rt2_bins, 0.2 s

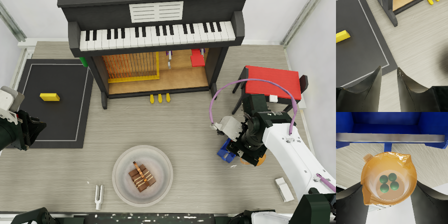R 220 -337 73, 5 -7 -100, 82 -56 8, 56. L 258 289 247, 79 -36 -50, -41 -91 0, 26. Camera 12 -44 826, 43 -2 -90, 0 -100 2

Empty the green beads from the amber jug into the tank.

0 130 130 128 118 134 129 212 128 128 128 128 128 128 179
